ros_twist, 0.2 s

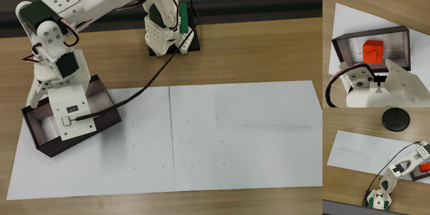R 153 -191 91, 7 -11 -99, -24 96 -13, 63. Camera 347 -49 435, -41 2 -91, 12 99 -3

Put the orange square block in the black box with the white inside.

twist: {linear: {x: -0.055, y: 0.067, z: 0.091}, angular: {x: -0.30, y: -0.25, z: 0.00}}
gripper: {position: 0.064}
